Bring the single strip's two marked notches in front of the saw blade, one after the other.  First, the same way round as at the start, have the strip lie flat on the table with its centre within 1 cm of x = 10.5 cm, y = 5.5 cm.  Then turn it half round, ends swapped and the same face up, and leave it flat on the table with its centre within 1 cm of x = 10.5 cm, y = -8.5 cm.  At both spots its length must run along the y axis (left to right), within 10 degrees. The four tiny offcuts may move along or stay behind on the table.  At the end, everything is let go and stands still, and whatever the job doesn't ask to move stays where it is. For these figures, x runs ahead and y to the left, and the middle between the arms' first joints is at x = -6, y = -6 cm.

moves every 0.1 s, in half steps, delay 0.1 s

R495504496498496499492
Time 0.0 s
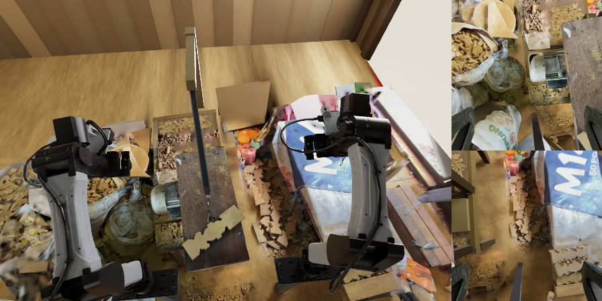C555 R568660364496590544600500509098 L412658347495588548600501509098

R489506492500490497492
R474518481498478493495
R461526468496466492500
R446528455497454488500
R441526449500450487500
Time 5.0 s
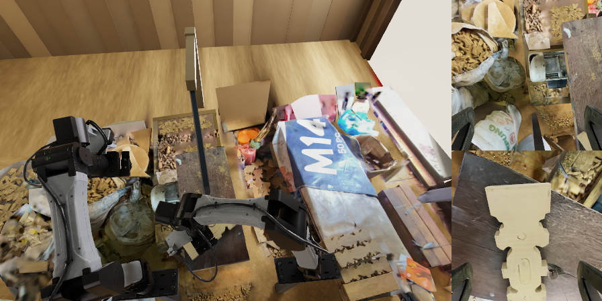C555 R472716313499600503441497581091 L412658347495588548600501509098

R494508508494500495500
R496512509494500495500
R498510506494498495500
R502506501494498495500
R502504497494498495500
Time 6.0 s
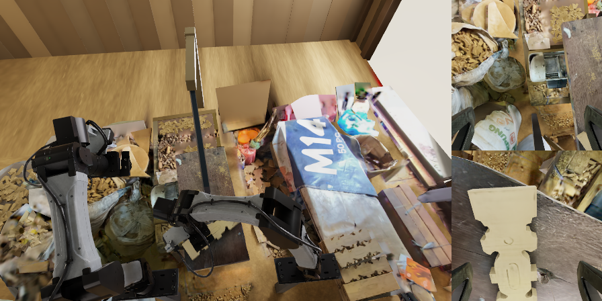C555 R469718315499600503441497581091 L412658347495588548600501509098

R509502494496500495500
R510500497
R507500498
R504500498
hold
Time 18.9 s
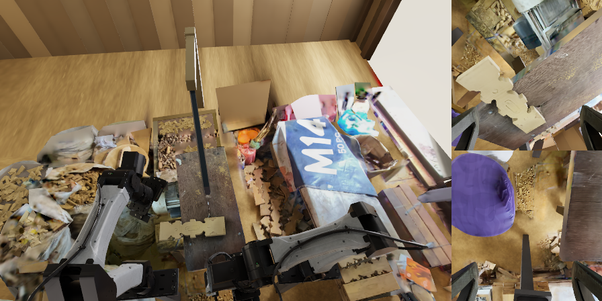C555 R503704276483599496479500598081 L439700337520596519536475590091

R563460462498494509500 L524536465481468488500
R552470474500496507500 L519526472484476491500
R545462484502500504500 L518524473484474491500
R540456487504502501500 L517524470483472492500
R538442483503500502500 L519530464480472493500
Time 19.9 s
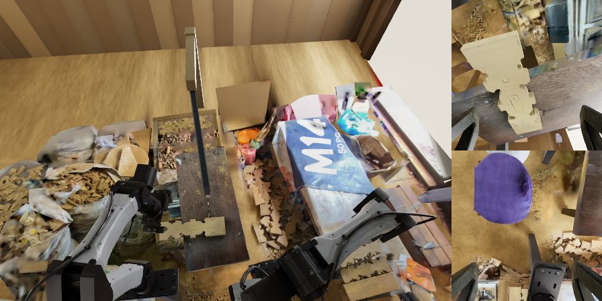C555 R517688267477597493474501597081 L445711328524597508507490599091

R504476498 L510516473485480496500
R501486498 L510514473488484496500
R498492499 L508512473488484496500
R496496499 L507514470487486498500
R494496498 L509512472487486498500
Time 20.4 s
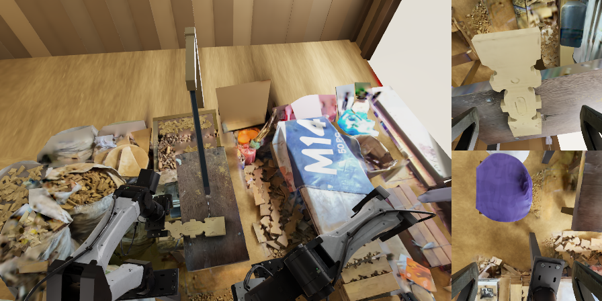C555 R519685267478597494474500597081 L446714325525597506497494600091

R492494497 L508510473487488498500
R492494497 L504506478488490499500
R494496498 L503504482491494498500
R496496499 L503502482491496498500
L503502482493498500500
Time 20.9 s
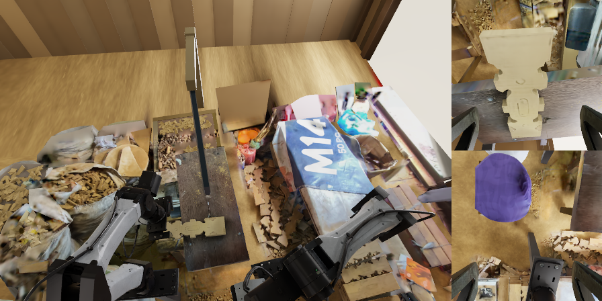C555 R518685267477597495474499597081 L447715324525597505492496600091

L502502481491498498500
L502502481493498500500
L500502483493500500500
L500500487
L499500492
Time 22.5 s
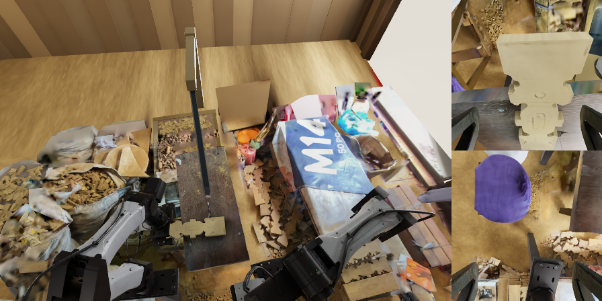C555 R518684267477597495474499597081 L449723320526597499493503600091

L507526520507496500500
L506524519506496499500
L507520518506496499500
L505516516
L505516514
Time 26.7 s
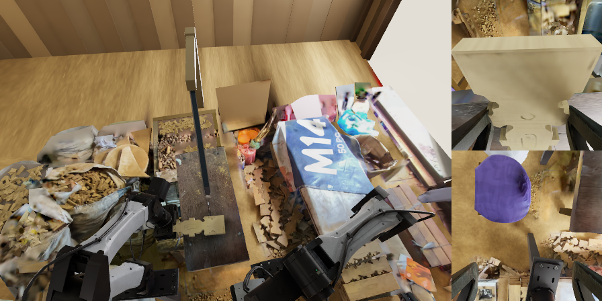C555 R518684267477597495474499597081 L450724323525597502492500600066

L504500481500518500490
L508500463500532500490
L511502448498546499490
L515506436497554500490
L517510428494556501490
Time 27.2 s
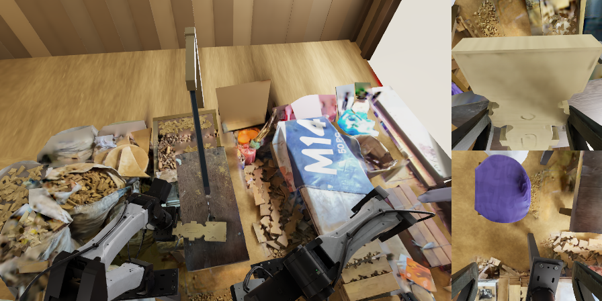C555 R518684267477597495474499597081 L452722319526597500511497599066

L519512427493556502490
L520512430493556502490
L523512435493556502490
L525512436493556502490
L529512442493554502490
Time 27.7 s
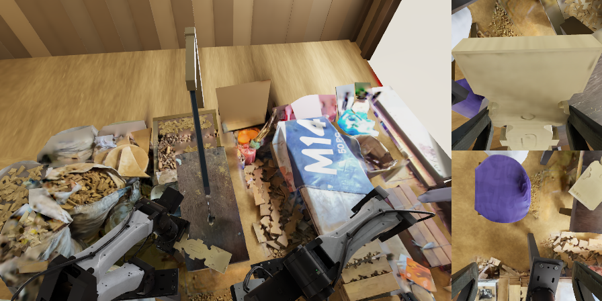C555 R518684267477597495474499597081 L458722308523597490547497588066

L529512444493552502490
L533510450495552504490
L535508456495552504490
L541506466496552502490
L545502474500550500490
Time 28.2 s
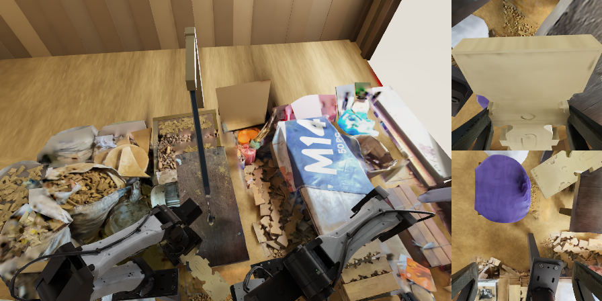C555 R518684267477597495474499597081 L466723299516597480576500565066

L550502477500552500490
L553504482501552498490
L557504490501552498490
L558506493501552498490
L558504496502554497490
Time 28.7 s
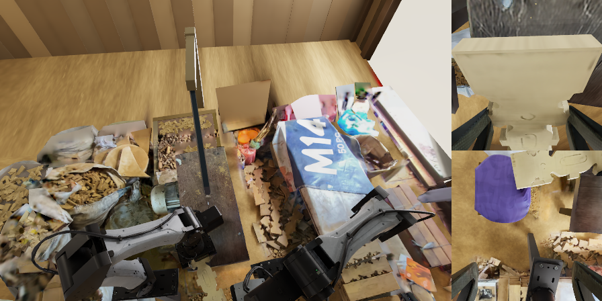C555 R518684267477597495474499597081 L477723295507596475595501532066

L556506499501556498490
L553506502501556498490
L551508506502558501490
L544508508500558503490
L538508509502558504490
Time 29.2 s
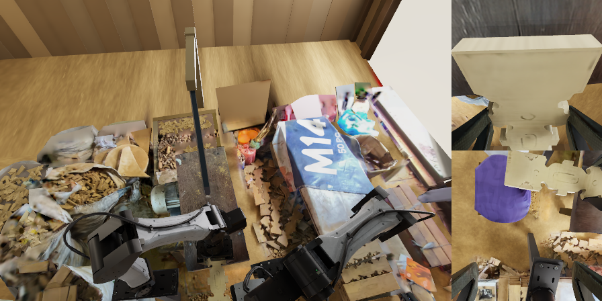C555 R518684267477597495474499597081 L490723296503596474600498501066

L535508514501560506490
L531508516502560507490
L529510522501562508490
L525510524501562508490
L520510527500562510490
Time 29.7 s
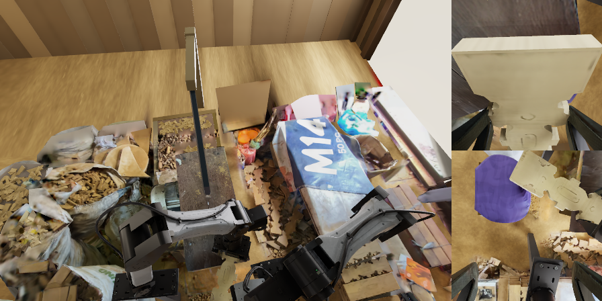C555 R518684267477597495474499597081 L501723300496597475594496467066

L518510529502562511490
L514510531502562511490
L512510534502564511490
L507510538500564513490
L504510541500564513490
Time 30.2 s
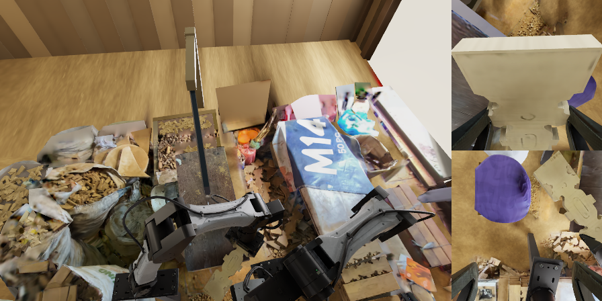C555 R518684267477597495474499597081 L510723307488597480576496435066

L498512546500562513490
L494512548500562513490
L491512553500562513490
L489512559500562513490
L485514561502562514490
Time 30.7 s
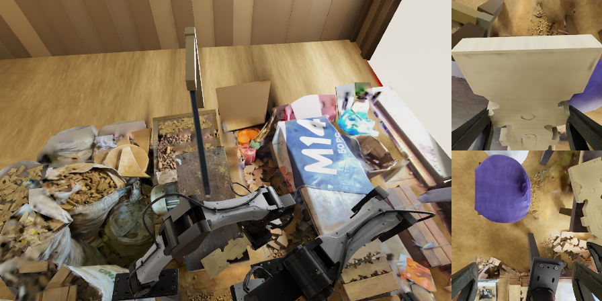C555 R518684267477597495474499597081 L515723316483598487547497412066

L481516556502558514490
L478516543500546513490
L475518536500538513490
L478520533500532513490
L480524530500528513490
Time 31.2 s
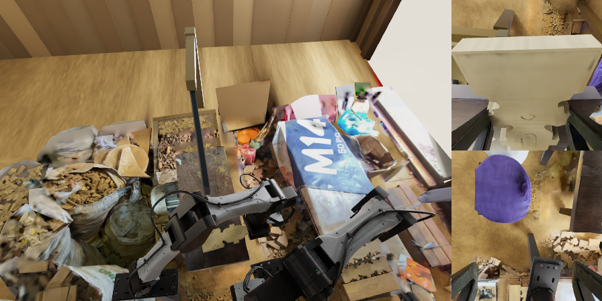C555 R518684267477597495474499597081 L515723323479598493521498402066

L481524528502524511490
L481524526502522511490
L483520522501516508490
L487526518501510508490
L488532516501506508490
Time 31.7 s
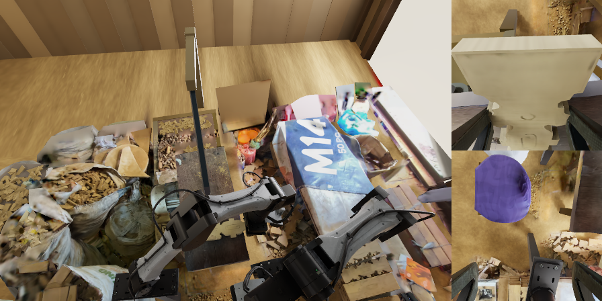C555 R518684267477597495474499597081 L514724326477597496509498400066

L490532513501504508490
L490528513502502507490
L489524512502500507490
L489520512504500505490
L487520510502500507490
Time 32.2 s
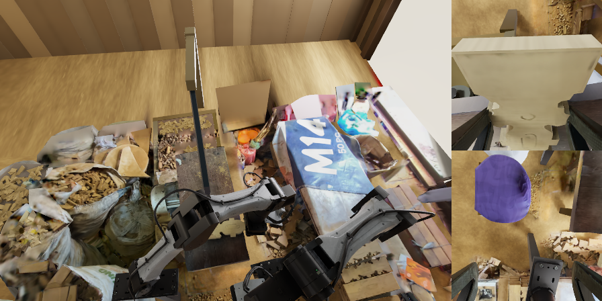C555 R518684267477597495474499597081 L515726327477597496508497400066

L487520510502500507490
L487518508502498507490
L488516503501498506490
L493510500
hold
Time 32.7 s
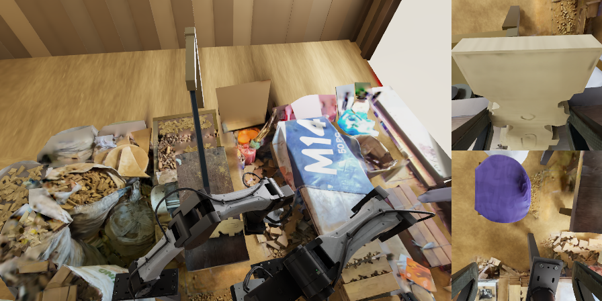C555 R518684267477597495474499597081 L513729328474597497508499400066

hold
hold
hold
L500500500500500500517
L500500500500500500517
L500500500500500500514
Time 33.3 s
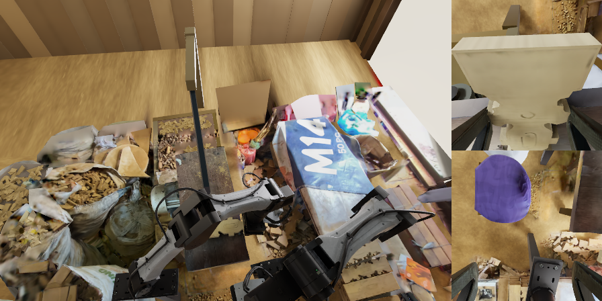C555 R518684267477597495474499597081 L513729328474597497508499400081

hold
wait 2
L501488498500500497509
L501476498500500493509
L501452498501500486505
L503428500502500477500
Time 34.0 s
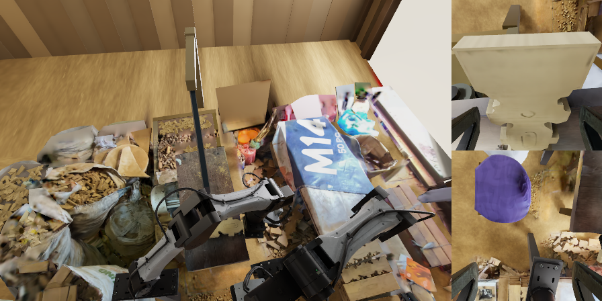C555 R518684267477597495474499597081 L512728328474596497508499400089

L508408503503500470500
L515400504504500465500
L514418501503502470500
L511442496500504477500
L509464494499504484500
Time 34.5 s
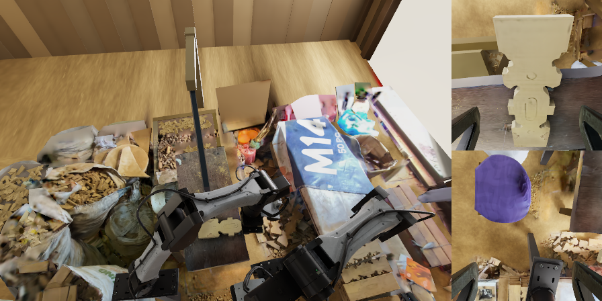C555 R518684267477597495474499597081 L512716329486599499509500400089

L511474496500504487500
L510478497500502487500
L510476497501502488500
L510476497501502488500
L511474498501502488500
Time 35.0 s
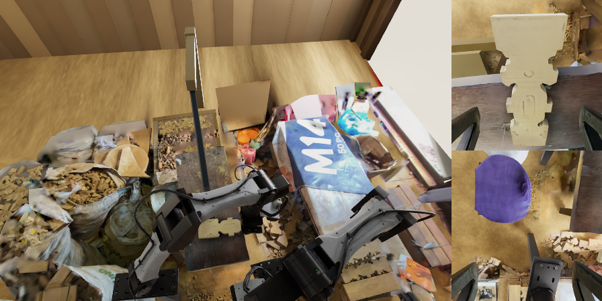C555 R518684267477597495474499597081 L512716328487599498509500400089

L510476500501502488500
L507484500500502493500
L504494501
hold
hold
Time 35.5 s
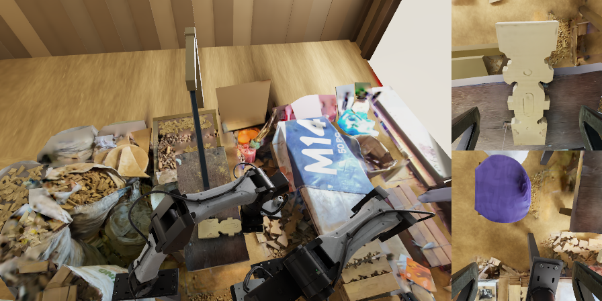C555 R518684267477597495474499597081 L513712328492600499508500400089

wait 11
L500504500
L498504499
L498504499
L498504499
L498504499
hold
hold
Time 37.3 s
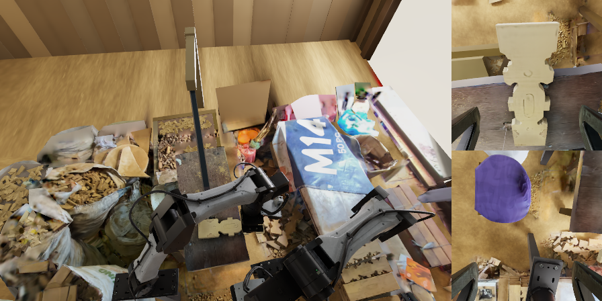C555 R518684267477597495474499597081 L513712328492600499508500400089

done
